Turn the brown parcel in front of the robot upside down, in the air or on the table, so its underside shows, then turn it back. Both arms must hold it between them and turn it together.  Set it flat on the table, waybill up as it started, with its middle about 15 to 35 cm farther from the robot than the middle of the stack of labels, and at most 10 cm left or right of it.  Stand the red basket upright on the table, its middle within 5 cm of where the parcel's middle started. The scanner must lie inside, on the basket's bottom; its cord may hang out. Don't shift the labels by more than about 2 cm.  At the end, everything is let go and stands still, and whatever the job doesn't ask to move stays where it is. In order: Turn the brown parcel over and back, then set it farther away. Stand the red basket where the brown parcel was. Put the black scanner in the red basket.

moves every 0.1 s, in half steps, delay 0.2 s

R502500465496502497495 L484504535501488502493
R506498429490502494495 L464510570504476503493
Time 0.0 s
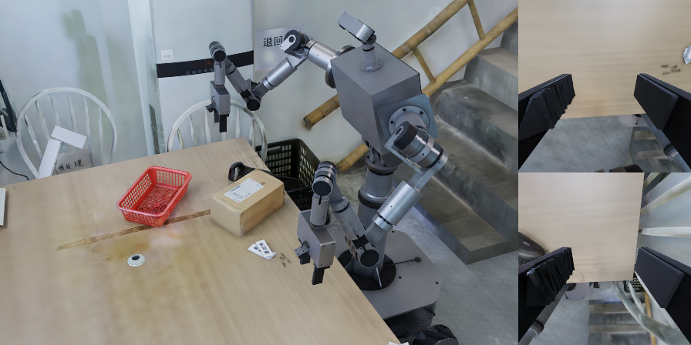C535 R459785745497600499468500595072e493769765 L537785536496600502465497594072e574770543

R506496407486506491500 L454514594508468507500
R507498393486510489500 L449514610510460511500
R508498385485510488500 L450516616513458511500
R511500386484512486500e506490429 L452516617514458513500e508518577
R512500388483516484500e510490436 L455516613519456515500e522518569
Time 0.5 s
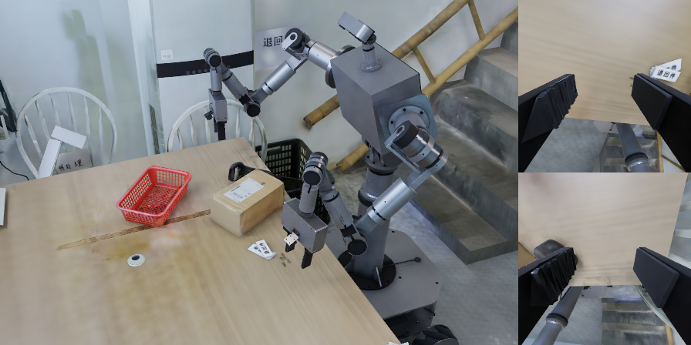C535 R461785722505599488477513596067e493768750 L525789561489599506435488575066e571774559

R511500395483518484500 L459518609522456516500
R512502401485520483500 L466518603524456517500
R513504408486522482500 L472516598527458518500
R513504417488522481500 L479516590529458517500e568522537
R514506423487522480500 L483516585532460515500e579522522
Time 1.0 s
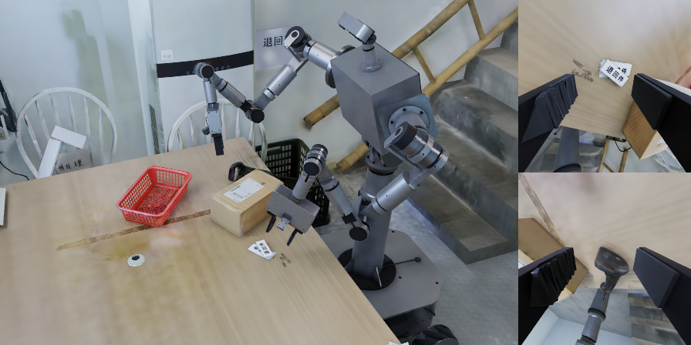C535 R463787694515595472499529596067e497765733 L514793589468593517414464535066e581779578

R513508430489522479500 L487516574534462514500
R514508436491522478500 L492516567535462516500
R515508443491524478500e512498485 L498516562537466515500e608514487
R514510448490524476500e510502493 L504518559540468513500e612506481
R514512457492522475500 L507518548541470515500
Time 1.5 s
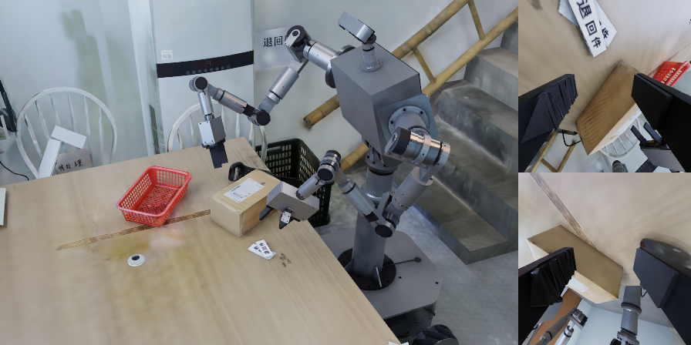C535 R465789676525587457529536589067e502763723 L509796610445578530417447486066e605783586

R514512461493524474500 L512518545543472514500
R514512466495524473500 L516518539546474510500e613480489
R514512470495522473500 L518516536545476513500e605474486
R513512477497518477500e504510512 L516512526538482512500
R512510485497514481500e501514520 L518514518531488507500
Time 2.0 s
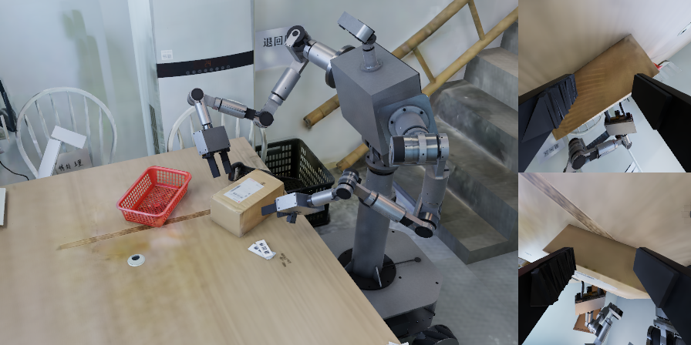C535 R467792666533577445557530577067e505764721 L509798622425552540435451441066e632780584

R507506496500506491500 L510508506517492502500
R504500500 L504502498e506500486
R504500498 Le498504483
R503500496
R503498496
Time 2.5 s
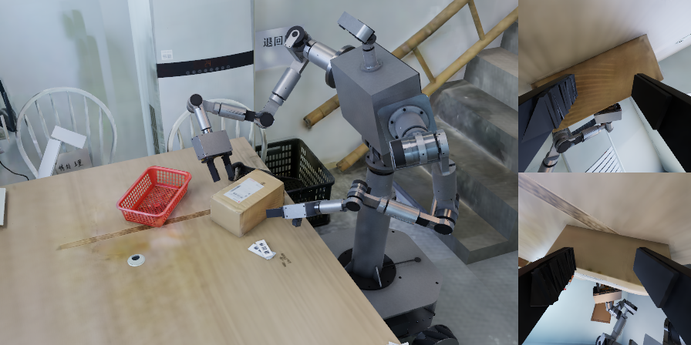C535 R468794665535573442565526572067e505765723 L512800624421545543440459432065e642777583

hold
hold
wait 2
R510520493 L489508513
R520540487 L480516526
R523542484 L474518527e469514491
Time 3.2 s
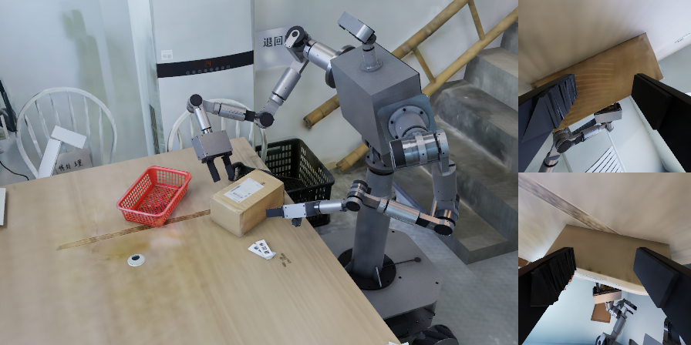C535 R469795664535573442565526572067e506766723 L511801625421545542440458432065e641778582

R519538481 L472518524e462516479
R514528484e507516519 L475512517
R511518487e502514521 L481508512
R508512494 L487504509
R510504493 L488502508e478508475
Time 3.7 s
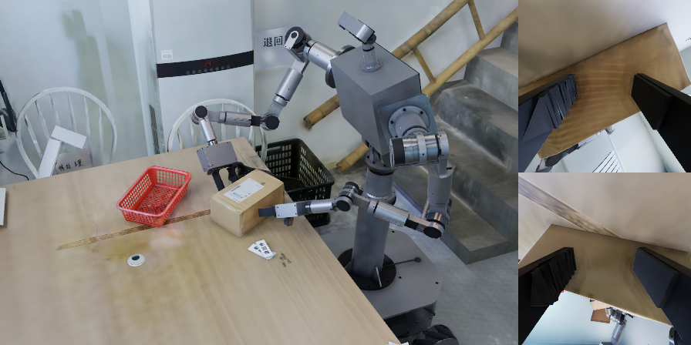C535 R473804659535573442564526572067e511769724 L505805631421544543440458432065e634780581

R509498491 L490498507e479508473
R508496494 L493496508
R504498495e497506513 L496498505
Re496506513
hold
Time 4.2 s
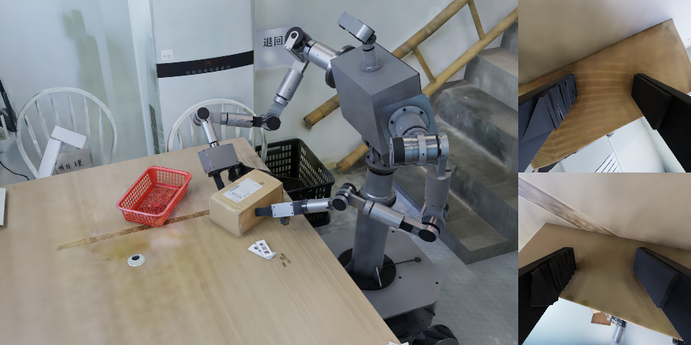C535 R474804658535574442565526571067e511769725 L503805631421545542440458432065e631781579

hold
hold
R505490497 L498490501
R506480495 L496480500
R505462493495504496500 L493458495502508504500
R505444493491506491500 L494440489503514505500
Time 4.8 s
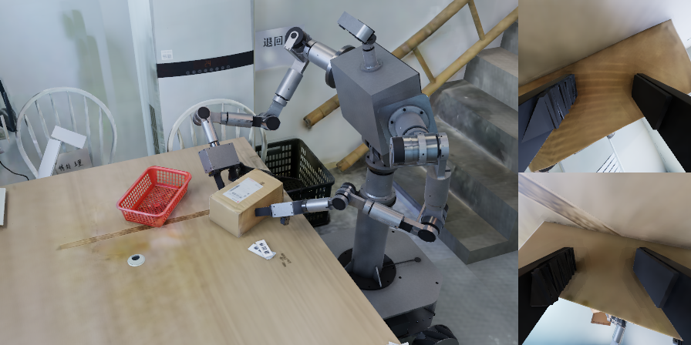C535 R475803658535574442565526571067e511770726 L503805631422546541440458432065e628782575

R506434490482508482500e492500506 L486430478507522510500
R505432488475512477500e497504511 L478424475512530514500
R504438487473516478500 L475430468511534512500
R505442484474518480500 L472436467513534511500
R503444480472518481500 L468438465513534511500e403420347
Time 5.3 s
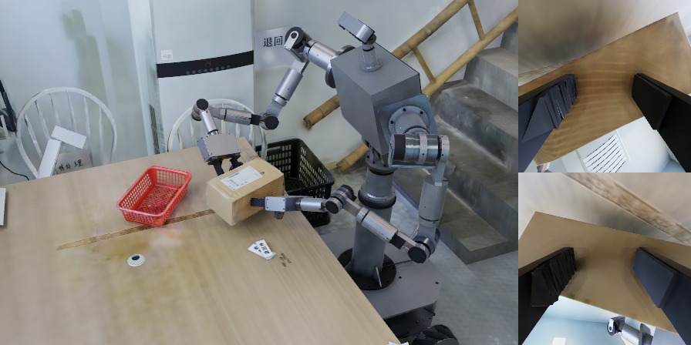C535 R476786655538556426576526559067e511770726 L498787625430535563428459444065e613778550

R501444475470518482500e525512505 L466442461512534510500e397396362
R495444469469514480500e517510507 L462438457514532509500
R491448466469510480500 L455434449515530508500e431456466
R489456465474504484500 L457430452517524511500e450490503
R488466468477498490500 L465432462519516510500
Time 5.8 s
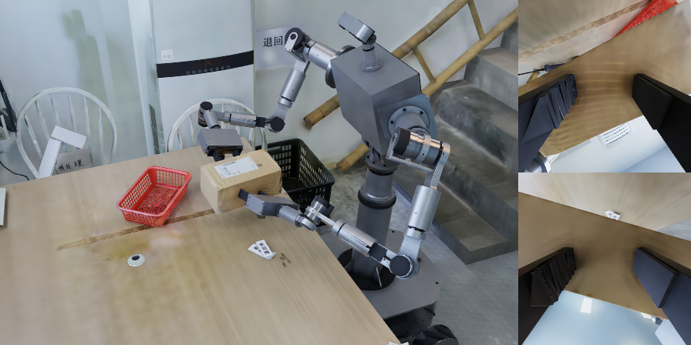C535 R475771648534525409588526540067e516771725 L490774615449523583418458461065e593763521

R493482481488498495500e488500508 L483466484509506504500
R498494496e494506514 L495492498
hold
hold
hold
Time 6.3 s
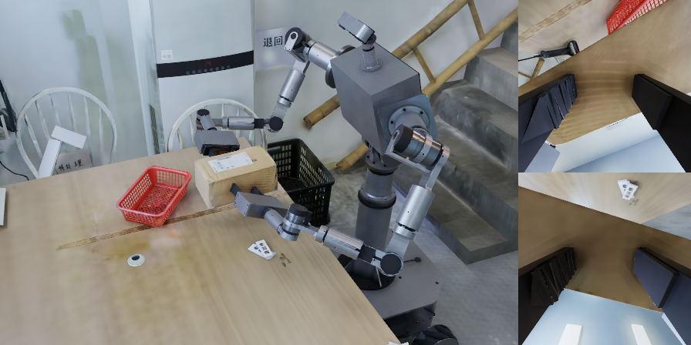C535 R473766644535514407589526538067e515770725 L486766611455514588417457465065e588763522

R500500496490500521500 L496496502492500520500
R497498495481500541500 L495496503483500540500
R496498497477500552500 L496494500478500554500
R495496496475500560500e508518529 L496492500474500563500
R497496495474500563500e508520532 L496492502474500563500
R499498498474500563500 L498492501474502563500
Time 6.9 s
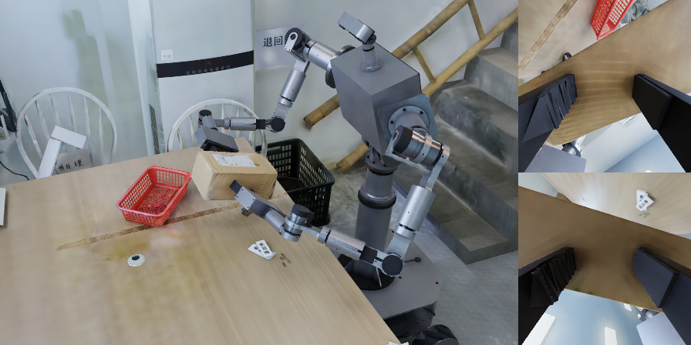C535 R471765643529511405570566529067e517772727 L484765610450510586442422475065e590767526

R499494498472498564500 L498492501474500563500e512534545
R499494498474498563500 L498490501474500563500e511534548
R500494500473500561500 L499488503474500563500
R502492499471500562500 L500490504474500563500
R502492499472500564500e498508522 L502492504474500563500
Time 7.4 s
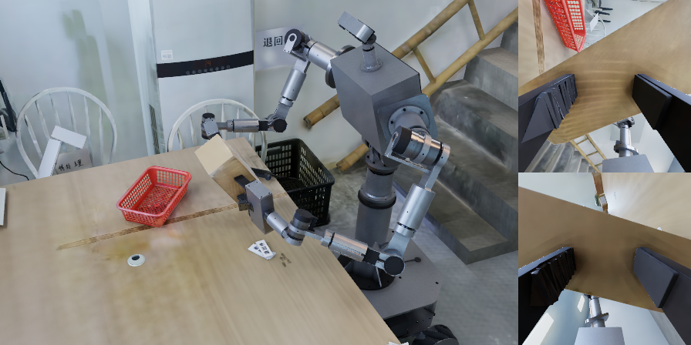C535 R470763643525503403515599507067e518775732 L484762610447501585501400502065e593774536

R504492498474500563500e493506522 L504490503474500563500
R505494502474498563500 L505490504474500563500
R505492502474498563500 L504492503474500563500e490516541
R506492499472500564500 L505492504472502564500e485514541
R507494501472500564500 L503492505473500566500
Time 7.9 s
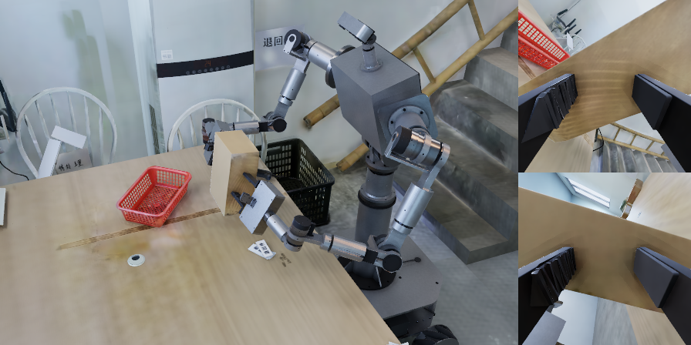C535 R471761643526494404453586482067e517776735 L485760611450492586559424527065e592778544

R508496503474500563500 L505492504475500565500
R507496501472500564500 L507494505474500563500
R507496501472498564500 L506494503474500563500
R508496503474498563500 L505496506474500563500
R510498502474500563500 L505498506474500563500
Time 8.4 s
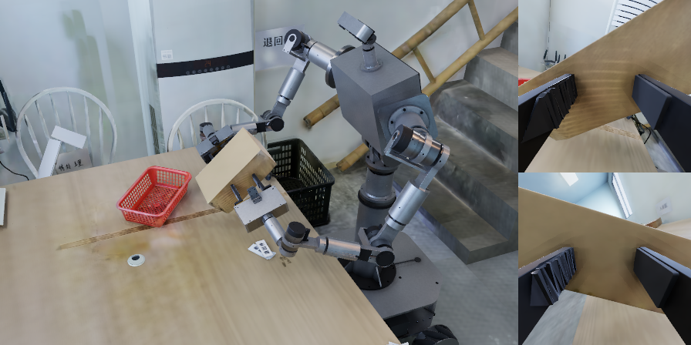C535 R473759643533487407413534464067e514776736 L487760612458487590590484540065e589780551

R510500502472500564500 L506498503472500564500
R507500501479500551500 L505498504479500551500e480498517
R504500500484500540500 L505498504484500540500e482500518
R503500501490498521500 L502496504492500520500
hold
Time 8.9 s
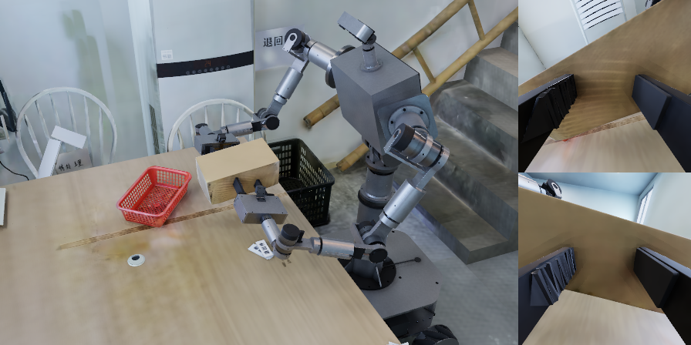C535 R475759644541487410410476463067e510774736 L489760613465488593584541537065e585779554

hold
hold
hold
R499500498510500479500 L496498502510502479500
R495500496518500457500 L495498498518502457500
R495502496523500445500 L495498498522500443500
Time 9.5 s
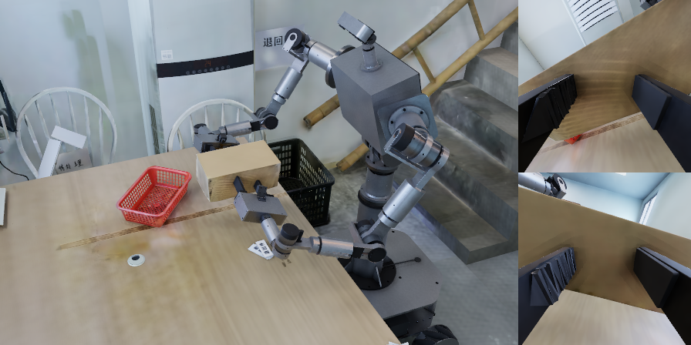C535 R474758644540487409409483462067e510774736 L489759613465487593586534537065e585780555

R495502496528500436500 L493498499528500436500
R495502496528500436500 L493502499528500436500
R495504496528500436500 L493502499528500436500
R495506496528500436500 L496504500528500436500e515506508
R495506496527500434500 L496506500527500434500e513506507
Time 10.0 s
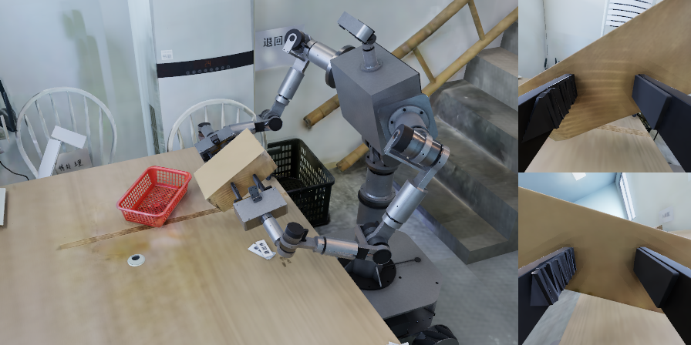C535 R472759643531488406419548467067e515776736 L486759612456487589587468538065e588780553

R496506497528500436500 L495504498527500434500
R498508496528500436500 L496506500528502436500
R498508496528500436500 L496508500528500436500
R499508498528500436500 L498508501527500434500
R502508499527500434500 L499508503527502434500
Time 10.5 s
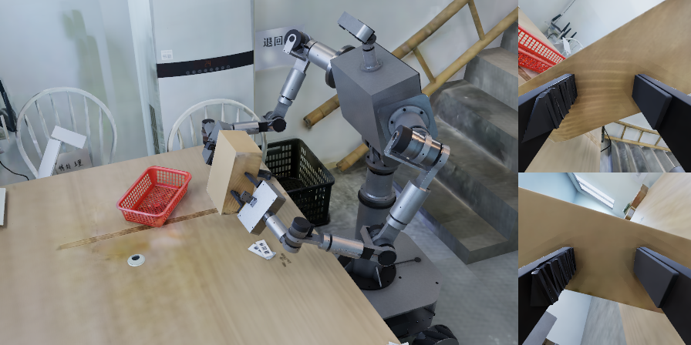C535 R470761643525496403467594487067e518776735 L484760611449493586547414521065e592781552

R502508499527498434500 L499510503528500436500e500498496
R502508499528498436500 L501510502528500436500e499500498
R504508498528500436500 L501510502528502436500
R503508496528500436500e488498504 L500510500527500434500
R502506495528500436500e483496502 L499508498527498434500
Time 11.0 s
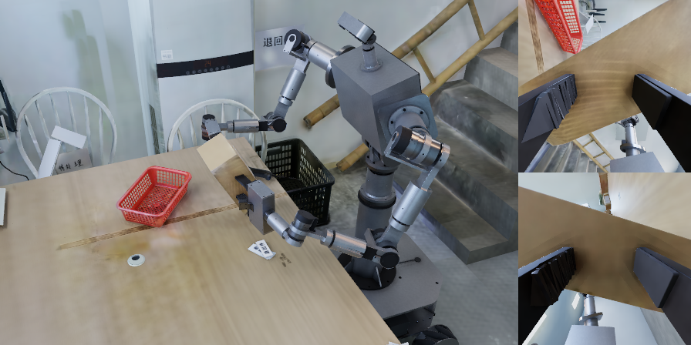C535 R471764643526505403532594514067e517776734 L484763610447503585484402493065e592779547

R485510472531504439500 L485510472521490435500
R470512446533510442500 L470514446512482433500
R461514430531514450500 L456518428499482437500e453464452
R457518421532516457500 L445520416490484442500e428450452
R459524420529520465500 L437520413482488448500
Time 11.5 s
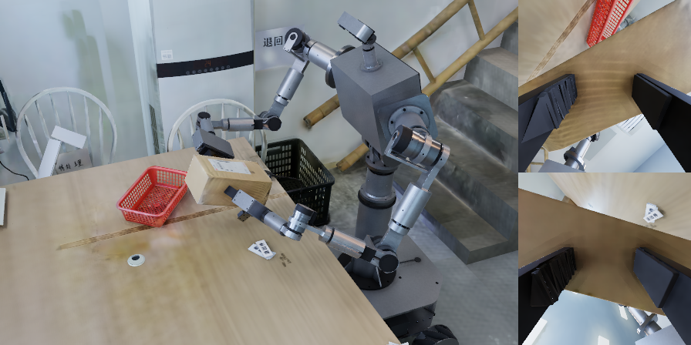C535 R465769633525519405579553531067e512771729 L478768599445525580430434473065e585772538

R460528422526526471500 L435526414474496455500
R467540427522530482500 L432532420466502470500
R471548432520532494500e513496482 L430538426460508484500
R479566441519536497500e527508491 L435554439460512492500
R485578449518536500500 L436566450460514496500
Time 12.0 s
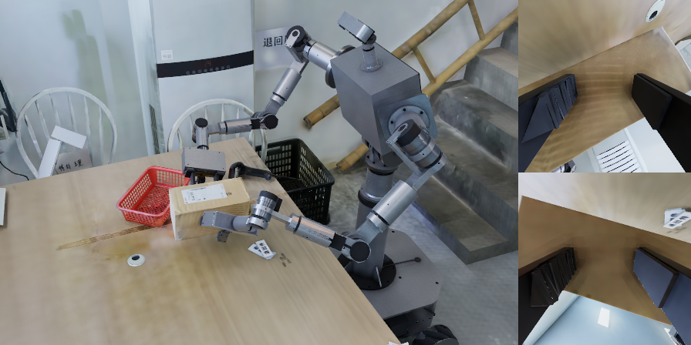C535 R454780612505538408595527516067e510765720 L461779575458564564411459483065e562754531

R492584463511524499500 L454574468472512499500
R493582474504514500500 L469572484488508502500
R495564487502506499500 L487560496496504500500
R502544495 L496542502
R499528498e487502509 L497528504
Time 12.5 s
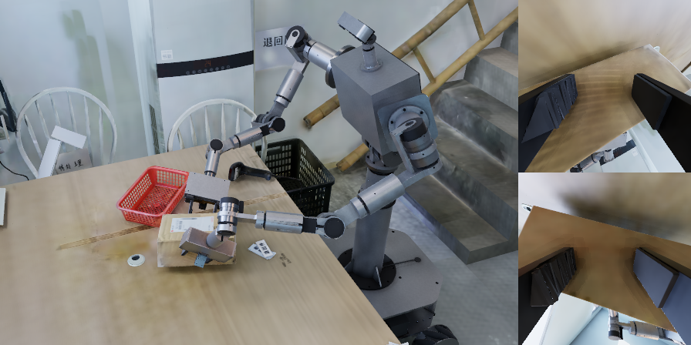C535 R450801604486547413596527499067e514766717 L451799565465578552409458501065e548743537

R499516498e488504511 L500518504
R499508498 L500506504
L500502504
L500500504
L500498504
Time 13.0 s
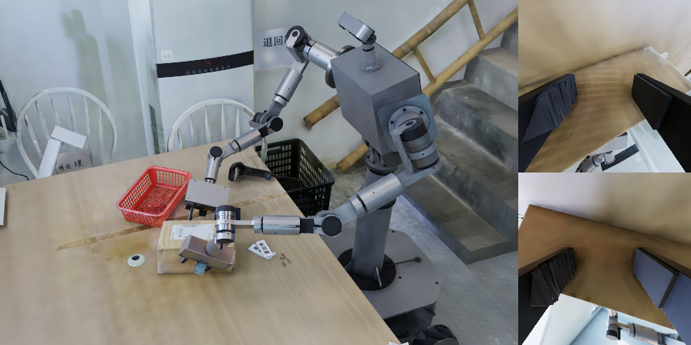C535 R450805603486546412596527499067e513767719 L450803565464578551409458501065e547743539

L501498506
L501500506
L500500504
L502498504
L500498504
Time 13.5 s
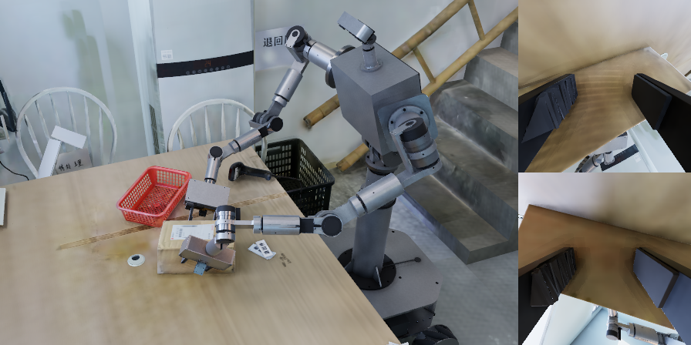C535 R450805603486546412596527499067e513767719 L450803565464578551409458501065e547743539

L500500504
L501500506
L500498504
R499498507 L501498497
R500498513 L502500490
R501500520 L501500484
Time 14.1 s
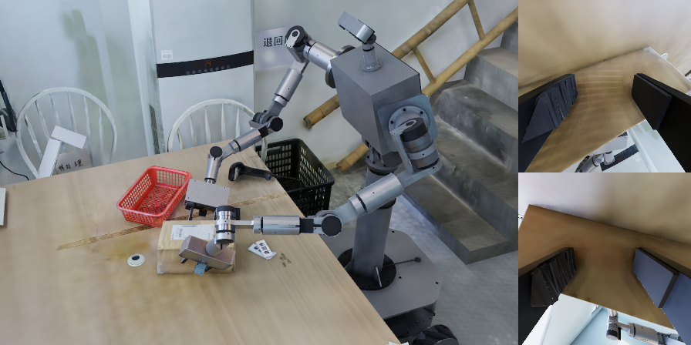C535 R450805604486546412596526499067e513767719 L451803565465578552409459501065e547742538

R499500525 L499498476
R491480552511508499495 L507482465
R483456576520514499495 L517468455
R471456596529522503494e497520538 L522464455
R462462610539530505495e485510528 L525462462
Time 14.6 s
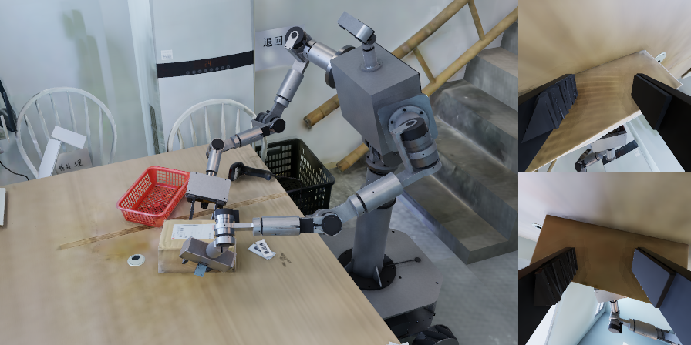C535 R449799615483552416597525495063e515770723 L453799559466577554409458502065e548741536

R458470614544532507494 L528460467
R456472611545534504495 L530460471
R453474610542532503494 L540452473
R453476610542532503494 L547446473
R464486584529524503494 L547448478
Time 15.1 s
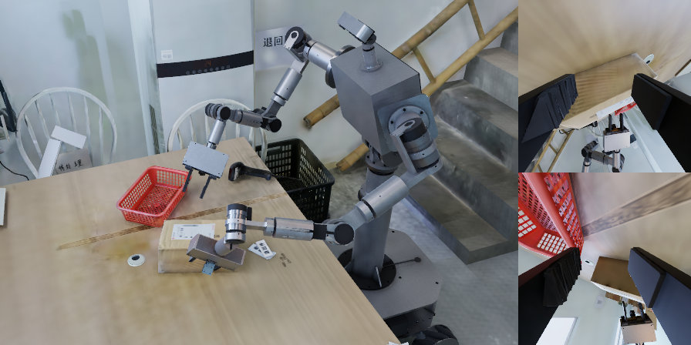C535 R438793646461580453592532478051e510770726 L461787551466577554409458502065e555741526

R476492553515512503495 L546448485
R490500528509506500500 L527470491
R497500506 L504494495
hold
hold
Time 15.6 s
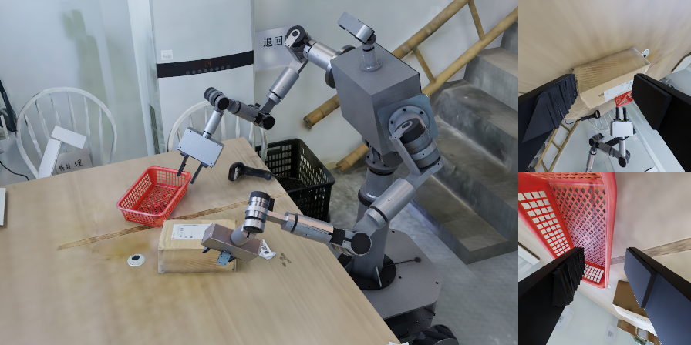C535 R433791660455585472589537472045e505767725 L470777548465577553409458502065e562741519

hold
R487526489
R475552477
R475554482
R478548484
R483534489
R490524494
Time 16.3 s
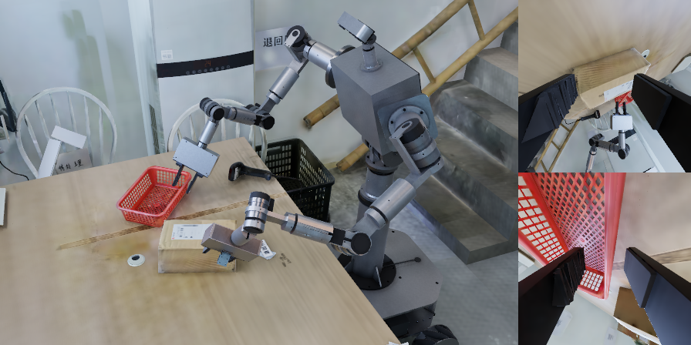C535 R427802655455585472589537472045e505767725 L470777547465577553409458502065e562741519

R494512497500498500460
R500502500500498500460
R500500500500500500487
hold
hold
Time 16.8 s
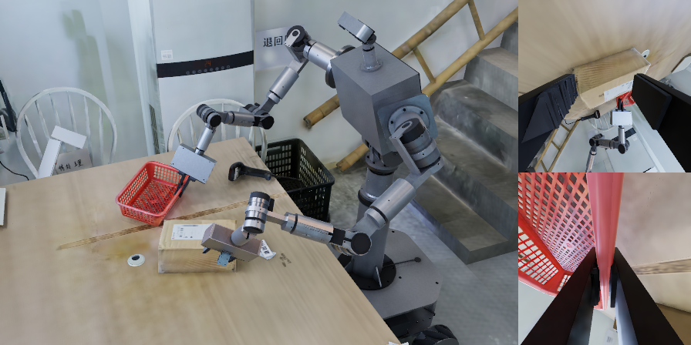C535 R426805655456585472589537473007e504767725 L470777547465577553409458502065e562741519

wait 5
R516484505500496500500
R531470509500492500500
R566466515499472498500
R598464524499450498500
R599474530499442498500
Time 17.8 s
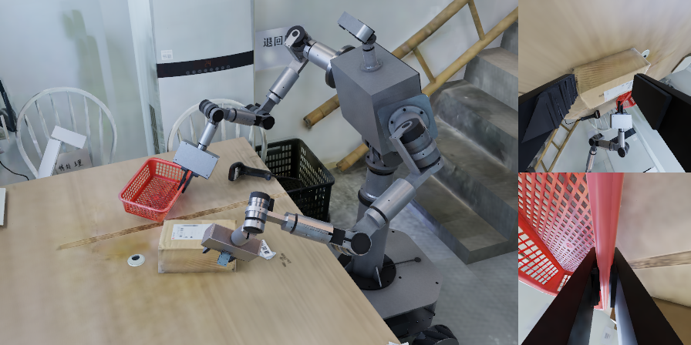C535 R435799656460585466592536483007e506769728 L470777547465577553409458502065e562741519

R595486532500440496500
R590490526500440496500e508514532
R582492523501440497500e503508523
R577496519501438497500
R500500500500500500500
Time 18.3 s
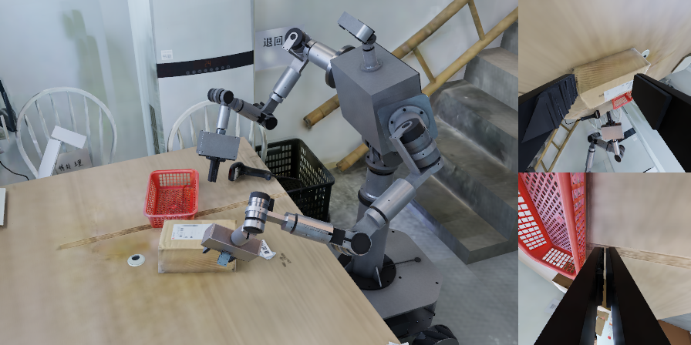C535 R461794663488586451586533539002e508774738 L470777547465577553409458502065e562741519

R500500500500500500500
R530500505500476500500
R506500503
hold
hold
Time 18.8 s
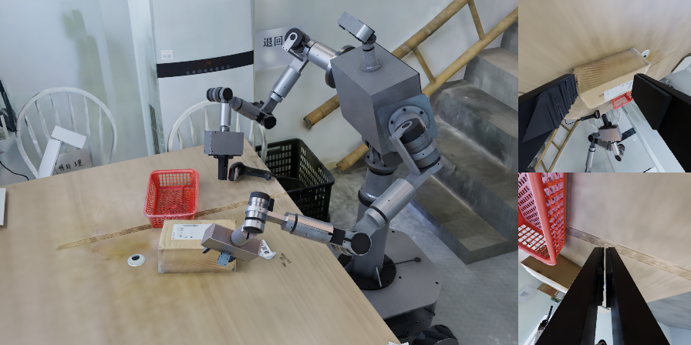C535 R466794664495586450580533550002e507774740 L470777547465577553409458502065e562741519

R472496494501518497540
R449490488503534496540
R434484482503542496517
R422482480502550495500
R435484484501542497500
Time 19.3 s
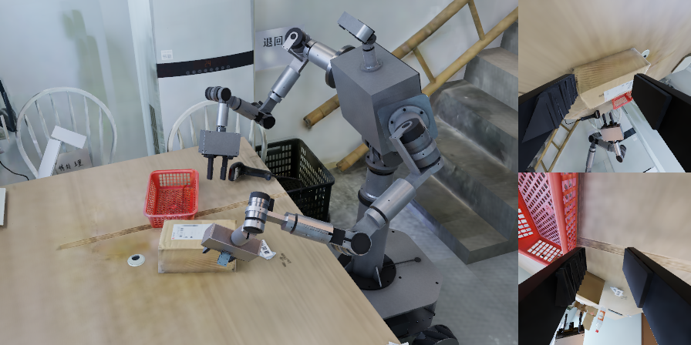C535 R456793662486588454590530531044e505772736 L470777547465577553409458502065e562741519

R451486487499532498500
R476494492499516498500
R496498497
hold
hold
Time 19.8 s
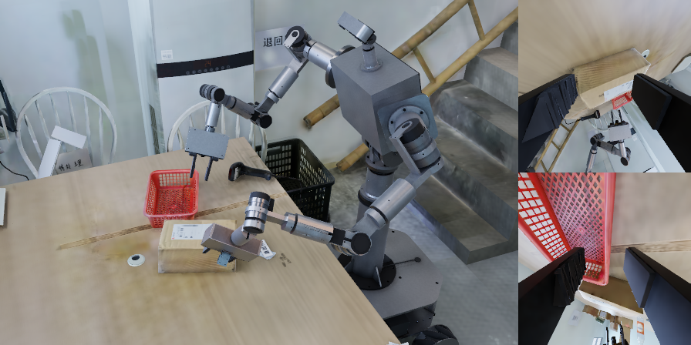C535 R445790659476588458595529507044e503768729 L470777547465577553409458502065e562741519

R494524483
R489550465
R490554467
R492552475
R494538483
R496526488
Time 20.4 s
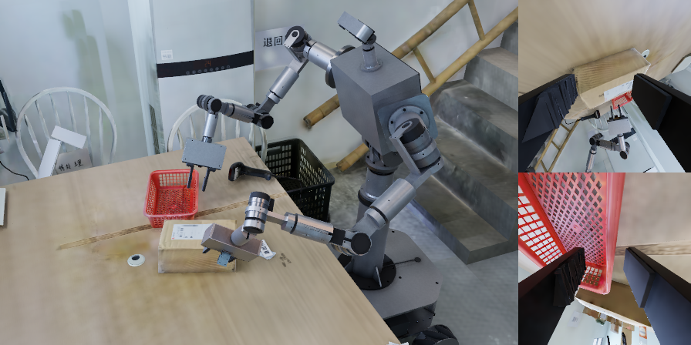C535 R442800653477587457596529506044e504768728 L470777547465577553409458502065e562741519

R497512495500498500461
R500504500500498500461
R500502500500500500487
hold
hold
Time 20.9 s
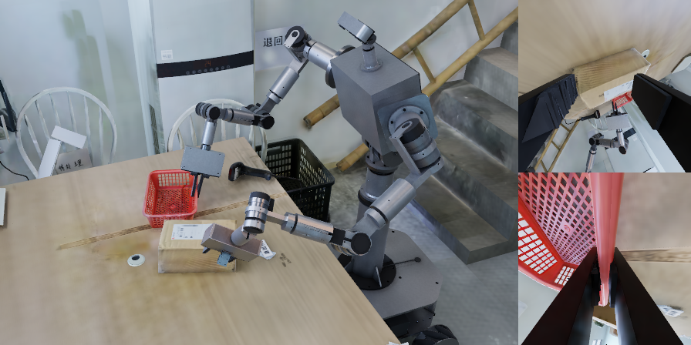C535 R441804651477588458596529507007e505769728 L470777547465577553409458502065e562741519

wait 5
R513484504500498500500
R529470508500494500500
R559464514498474501500
R586462523498458501500
R593472528500450500500
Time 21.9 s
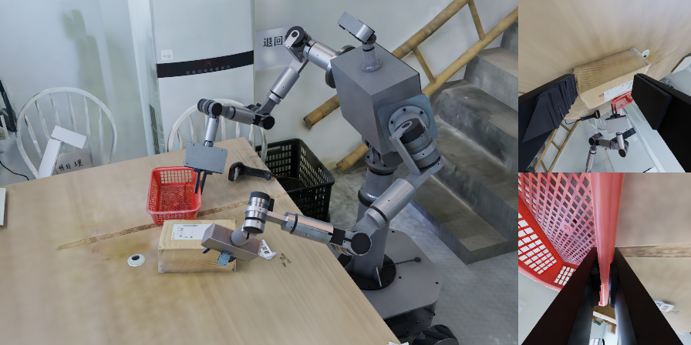C535 R449799653482588455594528517007e505770730 L470777547465577553409458502065e562741519

R595480527500442500500
R590488526500440500500
R583494522500442500500e504506507
R580502519500442500500e507504501
R582506514500442500500
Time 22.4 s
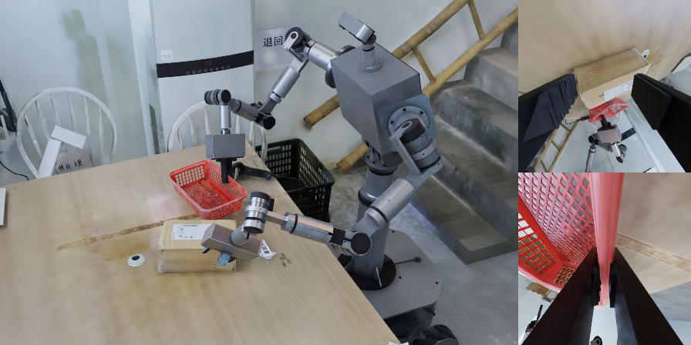C535 R475794660508588453571528565007e506773735 L470777547465577553409458502065e562741519

R576520512500448500500
R573530510500452500500
R553534506500468500500
R531534504500486500500
R520526503
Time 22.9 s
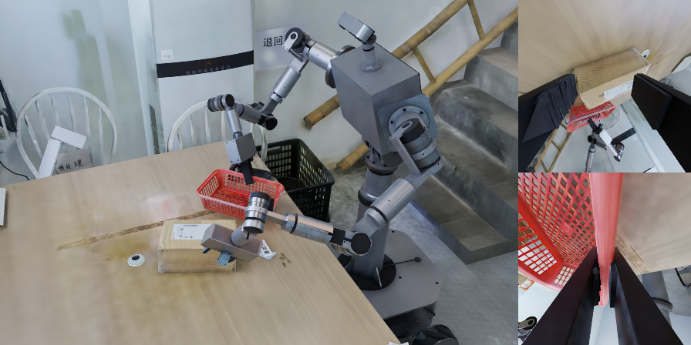C535 R494799663528588461535529589007e509774737 L470777547465577553409458502065e562741519

R511520503
R505510502
hold
hold
hold
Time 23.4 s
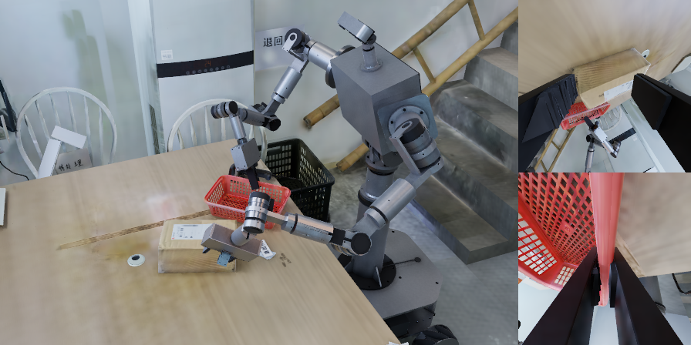C535 R497804664529588462533528590007e511776739 L470777547465577553409458502065e562741519

R500500500500500500525
R499500498500500500525
R500500500500500500505
hold
hold
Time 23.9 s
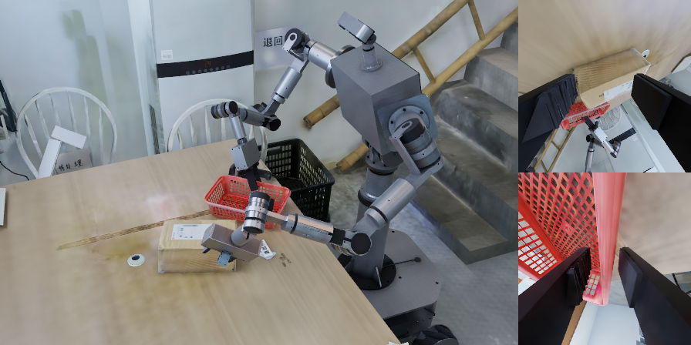C535 R497804664529588462533528590032e511776740 L470777547465577553409458502065e562741519

hold
R491476518
R483450536
R476442567490500507500
R474440593485498515500
R480460609484498517534
R485474614480498522534
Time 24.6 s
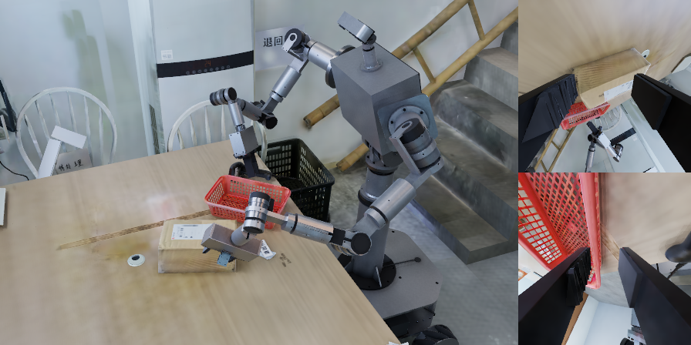C535 R493792677526587457530535589032e510777748 L470777547465577553409458502065e562741519

R491494622487500523509
R494508623494500523500e557512615
R496522588512498519500
R499530550528500510500
R498514519518500504500
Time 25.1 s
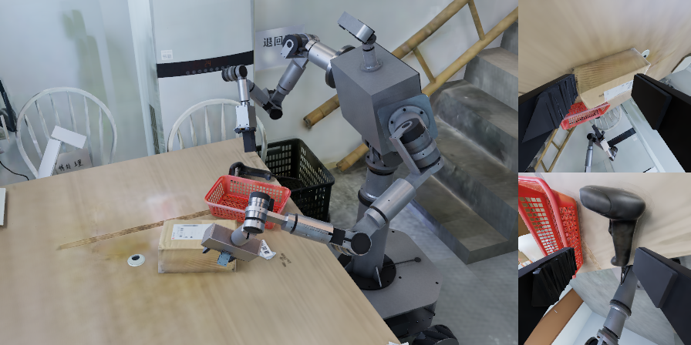C535 R491790707509587452519546587066e515780770 L470777547465577553409458502065e562741519

hold
hold
hold
hold
R500526487500498500500
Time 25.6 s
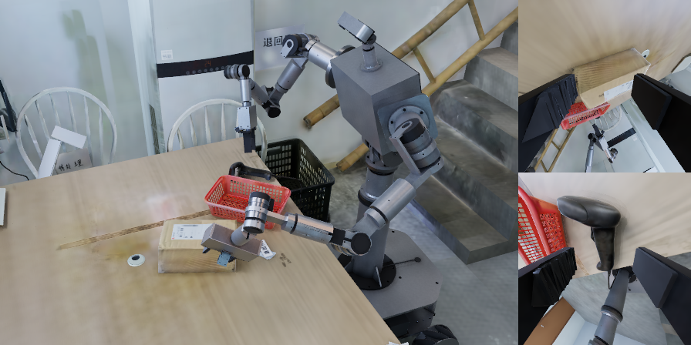C535 R491792709508591458518540590066e515780773 L470777547465577553409458502065e562741519

R501550472500496500500
R506560472499494498500
R508562471
R508550480
R508536485
R503526489
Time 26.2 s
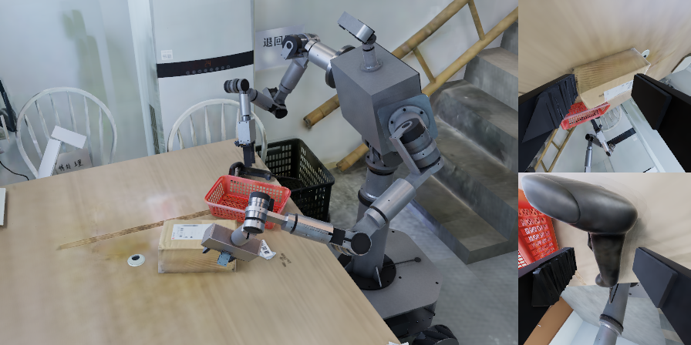C535 R491806702508590458515541590066e521781774 L470777547465577553409458502065e562741519

R503518494
R503508496502498499493
R502502499500498500493
R500500500500500500485
R500500500500500500485
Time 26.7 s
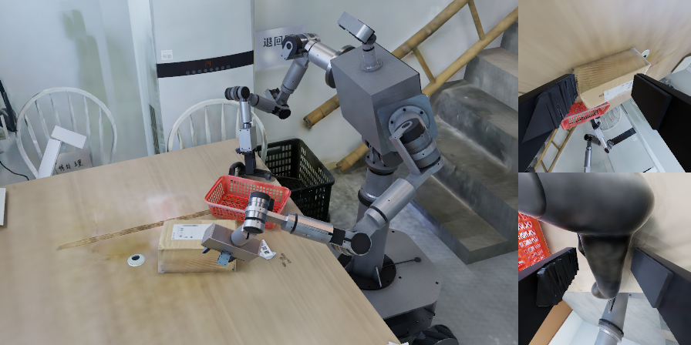C535 R491810700509590458515540590060e524782774 L470777547465577553409458502065e562741519

R500500500500500500485
R500500500500500500493
R499498498500500500493
R501500502500500500493
hold
